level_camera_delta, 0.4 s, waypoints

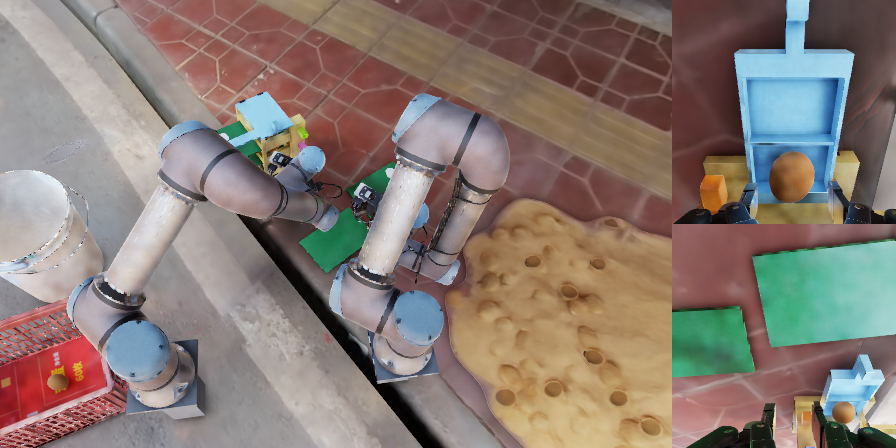R 154 1249 850, -40 71 58, -83 -1 -56, 32. L -80 1321 974, -26 88 39, -83 0 -56, 60. Camera 1546, 5 85 52, 100 -6 0

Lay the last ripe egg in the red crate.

R500500500500500500501 L487542517500500500499
